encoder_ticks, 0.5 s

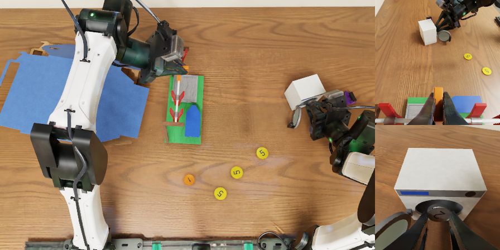R joints -25 102 31 36 -38 -25, 389 -321 52, 84 28 -47, 32 -95 1, 23. L joints -9 123 120 -79 60 82, 410 47 232, -6 -86 -50, -100 6 0, 8. Camera 53 36 883, 32 0 -95, 0 -100 0
1767,3212,2402,2455,1619,1768,23,1947,3447,3412,1147,2734,2983,8

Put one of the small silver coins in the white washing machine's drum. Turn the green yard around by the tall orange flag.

1796,3264,2431,2480,1645,1792,12,1947,3455,3389,1162,2768,2986,0
